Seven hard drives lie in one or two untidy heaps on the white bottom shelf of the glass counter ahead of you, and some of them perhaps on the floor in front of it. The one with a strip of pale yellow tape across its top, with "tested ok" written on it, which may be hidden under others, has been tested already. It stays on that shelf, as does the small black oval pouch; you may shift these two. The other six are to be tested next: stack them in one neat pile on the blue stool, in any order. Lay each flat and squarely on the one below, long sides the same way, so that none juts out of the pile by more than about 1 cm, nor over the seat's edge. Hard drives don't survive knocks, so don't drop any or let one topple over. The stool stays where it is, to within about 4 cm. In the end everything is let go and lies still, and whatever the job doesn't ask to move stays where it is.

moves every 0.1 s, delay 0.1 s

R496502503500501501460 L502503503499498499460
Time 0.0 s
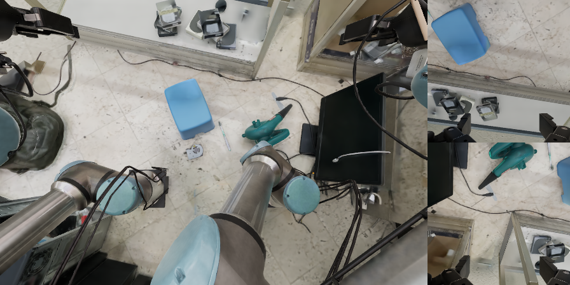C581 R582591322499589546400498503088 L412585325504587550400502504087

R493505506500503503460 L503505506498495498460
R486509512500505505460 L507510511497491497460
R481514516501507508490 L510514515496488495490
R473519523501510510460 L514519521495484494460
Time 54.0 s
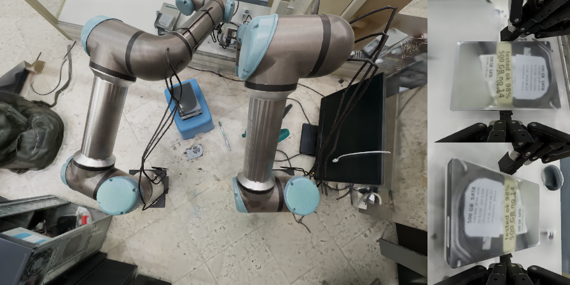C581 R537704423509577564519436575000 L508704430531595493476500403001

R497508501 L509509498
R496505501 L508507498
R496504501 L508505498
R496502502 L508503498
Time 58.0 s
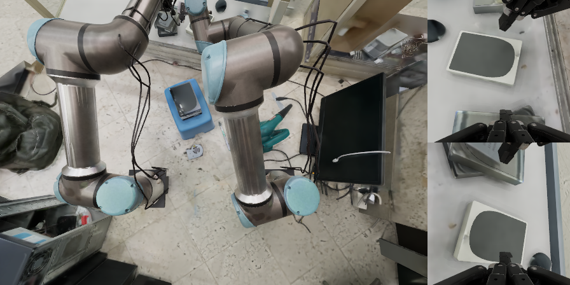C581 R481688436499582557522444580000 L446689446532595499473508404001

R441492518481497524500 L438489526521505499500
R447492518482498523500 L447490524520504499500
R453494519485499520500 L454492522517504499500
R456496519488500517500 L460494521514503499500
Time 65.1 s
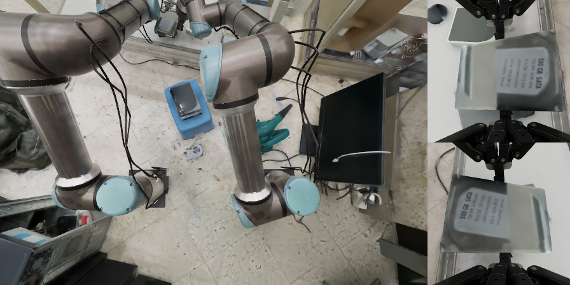C581 R456691430468589533525475593000 L427690437531591526476534409001

R514477428501486502500 L523483417500488499500
R514477428501485502500 L523483416500487499500
R513478429500485502500 L523482416500486499500
R513478429500484501500 L523482416500486499500
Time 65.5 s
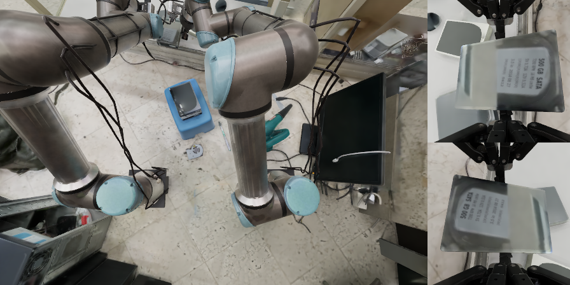C581 R461687413465589529515474595000 L431686417528591529486534407001

R513478430500484501500 L523482417500486499500
R513478430500484501500 L523482417501485499500
R513479430501484501500 L523482417501485499500
R513479430501484502500 L523483418501485500500
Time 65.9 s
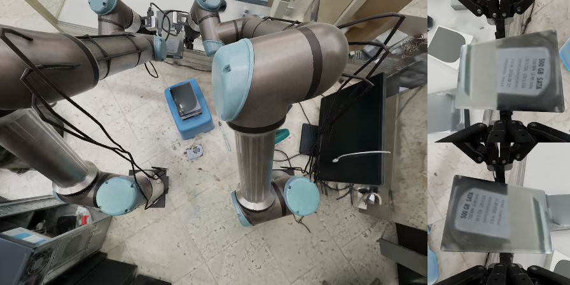C581 R465683397461589524503475597000 L435682397525591532497534406001

R512479430501484502500 L522483418501485500500
R512479430500484502500 L522482418501485500500
R512479429500484502500 L522482418501486499500
R512480429500484501500 L523482418501486499500
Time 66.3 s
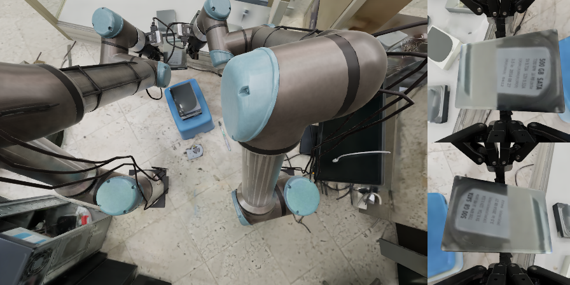C581 R469678380458589520491474596000 L439678377520591535510534406001

R512480428500484501500 L523482419501487499500
R512481428500485501500 L523482419501487499500
R512481427500486501500 L523482419501487499500
R513482426500487501500 L523483420501488499500
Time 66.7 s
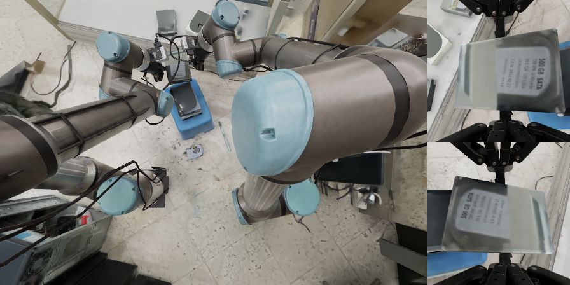C581 R473674364456589514479474594000 L444674357515591538521534408001

R513484426500488501500 L522485420500489499500
R512492430500489501500 L521493426501491499500
R511500434500491501500 L519501431501492499500
R507512446499493501500 L516513446501494499500
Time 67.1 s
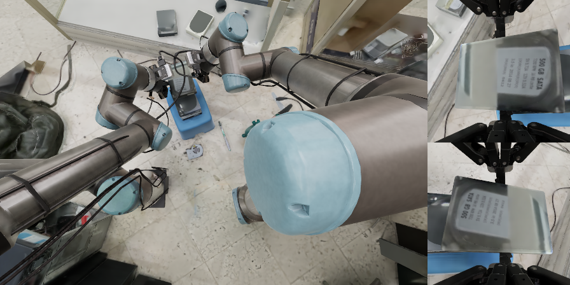C581 R477671347455589510470474592000 L448671337512591539529534411001

R505522458499495502500 L512522459501496499500
R502525472500497502500 L509526475
R500526482 L507526486
R498522489 L505521494
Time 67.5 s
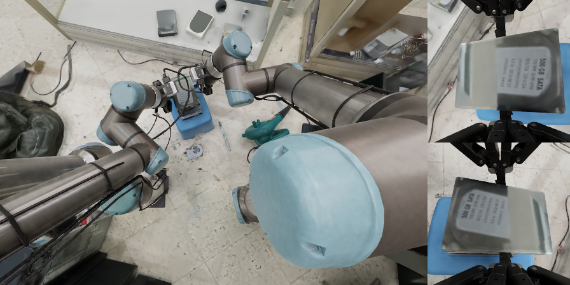C581 R479675337454589508466474590000 L451676326510591539533534412001

R497518493 L504516498
R497513496 L504511500
R497510497 L503507501
R497507497 L504505502
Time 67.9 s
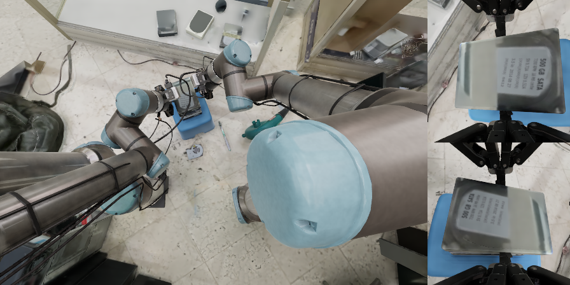C581 R479680335454588508466474590000 L451681324510591540533534412001

R497506497 L503503502
R497504497 L504502502
R497502497 L504500502
R497501497 L504499502
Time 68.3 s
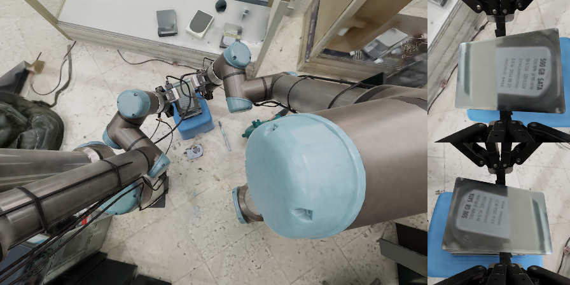C581 R479681335454588508466474590000 L451682324510591540533534412001

R497500498 L504498502
R497500497 L504498502
R497500497 L504498502
R497500497 L503498502
R497500497 L503498502
R497500497 L503498502
R497500497 L503498502
R497500497 L503498502
R497500497 L504498502
R497500497 L504498502
R497500497 L504499502
R497501497 L504499502
R499501498 L502499501
R501501499 L500499500
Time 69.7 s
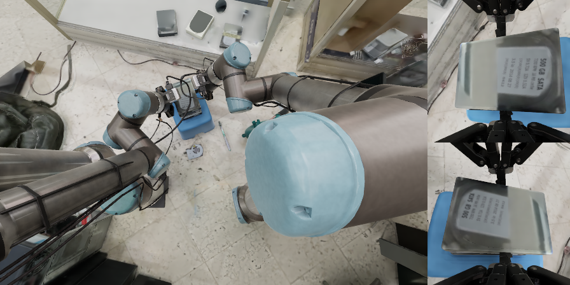C581 R479682335454588508466473590000 L451683324510591540533535412001

R503500500 L497499499
R505500501 L495499498
R507500502 L493499498
R509500503 L490500497
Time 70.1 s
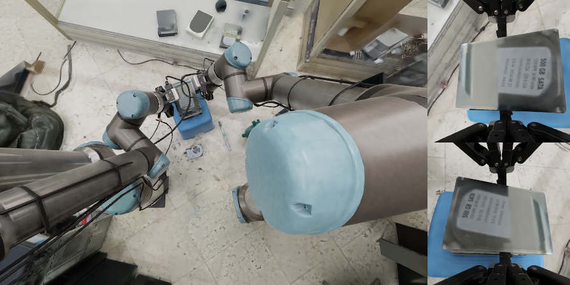C581 R479682335453588508465474590000 L451682324511591540533535412001

R507492503 L492492498
R505483502 L495484498
R501471508 L495472505
R498461514 L495463513
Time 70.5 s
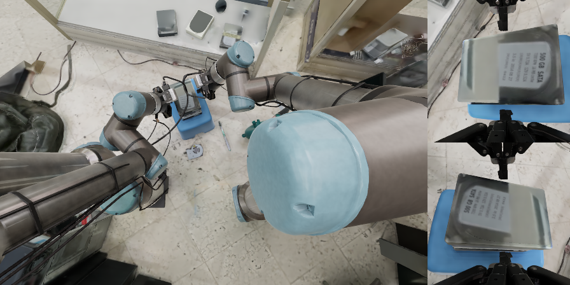C581 R481681335453588507465474590000 L449681323511591540533535412001

R492464534 L490466534
R488471552 L485473552
R484485572502502499500 L478487573499502499500
R481499586503504498500 L473500588498504498500
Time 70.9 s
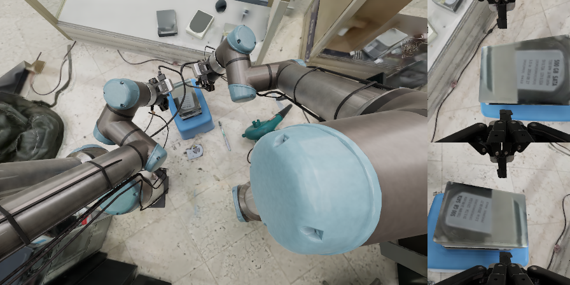C581 R480673343453588508465474590000 L447673330511591540533535412001

R479509594504506498500 L469509599497506497500
R478514598505508497500 L467516605497508497500
R478517600506510497500 L465519609496509496500
R477519600507511497500 L465521610496510496500
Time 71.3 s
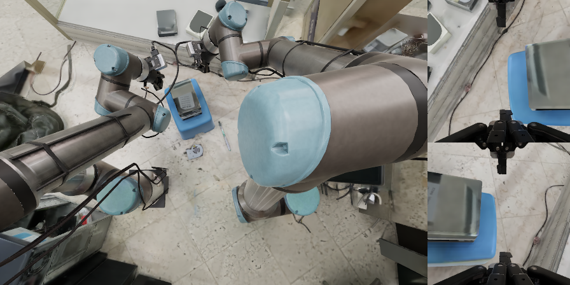C581 R476674364455589512469472591000 L441674352514592537530532410001

R477519599507511496500 L465522610495510496500
R476520598508512496500 L466522610495510495500
R475520597508512496500 L467522610495510495500
R474520597508512496500 L468522610495511495500
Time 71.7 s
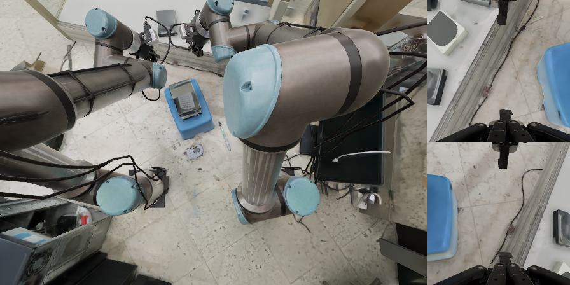C581 R471679388460589521476467592000 L434678379520592532523527407001

R473519597507512496500 L470522610495510496500
R472519597507512496500 L471522610495510496500
R471519598506511496500 L472522610495509496500
R470520598506510496500 L473522610495509497500
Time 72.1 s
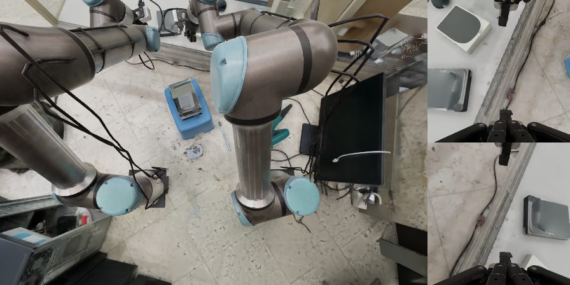C581 R465683412466589531484462591000 L427683405526593526516523404001

R471520593505509497500 L474522604496507497500
R472519588504507497500 L476521597496506498500
R476519577503505498500 L479521583497504498500
R480518568502503499500 L481520571498503499500
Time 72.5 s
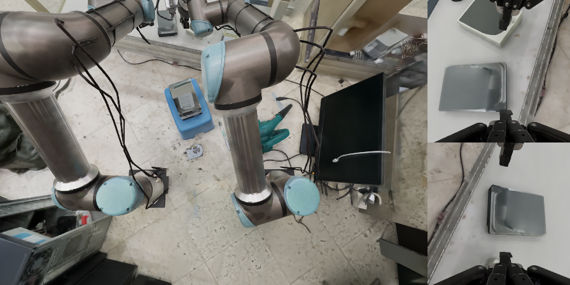C581 R458688435471588537490459591000 L422688431530593521510519402001

R485519551 L485521553
R489520537 L489522538
R493516522 L493518523
R496511512 L495513513
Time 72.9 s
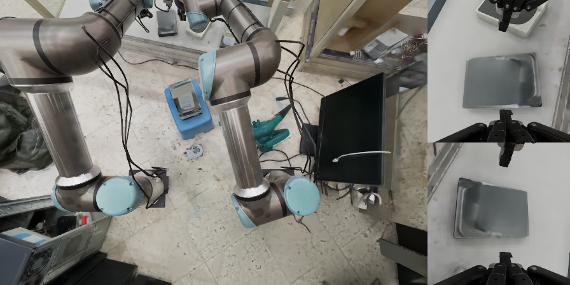C581 R454692449472588539492458590000 L419692445531593519509518402001

R498507506 L497508506
R499503503 L498505503
R499502501 L499504501
L499503501
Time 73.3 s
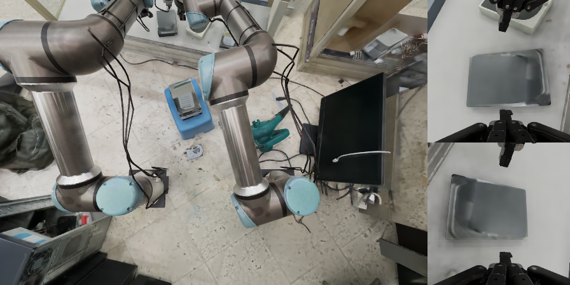C581 R454695451472588539492458590000 L418695448531593519508518402001

L499502500
hold
hold
hold
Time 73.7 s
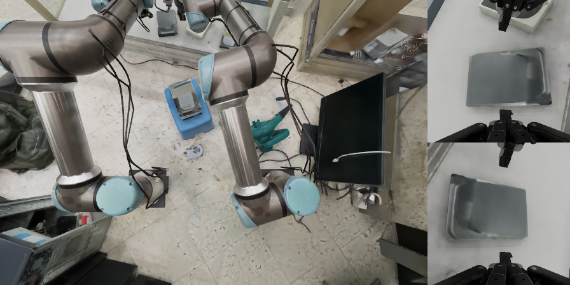C581 R454695451472588539492458590000 L418695448531593519508517402001

hold
R497504500 L499505500
R495508501 L498510501
R493516501 L498518501
R493523501 L498524501
R494527501 L499526502
R496529501 L500528501
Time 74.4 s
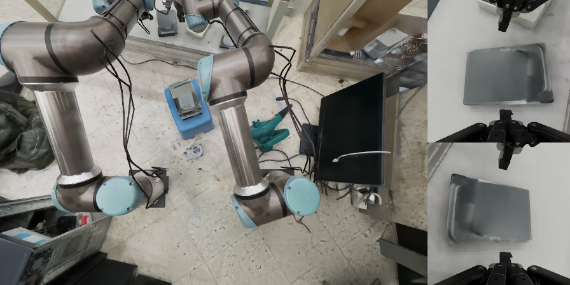C581 R452698451472588539492458590000 L417699448531593519508517402001

R496526501 L502526501
R496523501 L503523501
R496518500 L504517501
R495513500 L505513500
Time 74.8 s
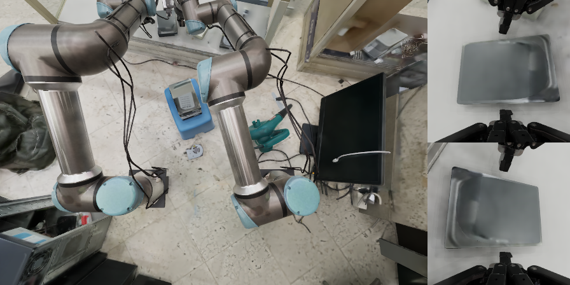C581 R451704451472588539492458590000 L417705448531593519509517402001

R495508500 L506508500
R495505500 L507505500
R495502500 L506503500
R496501500 L506502501
